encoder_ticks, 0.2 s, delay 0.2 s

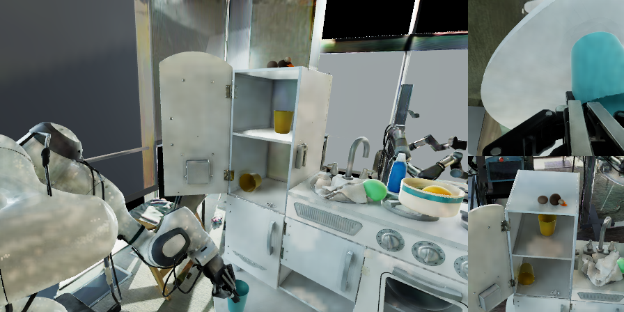R joints -106 -75 132 -132 62 163 60, 468 -89 -340, 13 -62 -77, 98 20 0, 7. Camera -79 -351 282, 86 45 -24, 48 -88 4
843,1191,3544,544,2754,3908,2726,7

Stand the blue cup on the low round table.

823,1126,3573,603,2784,3922,2757,0
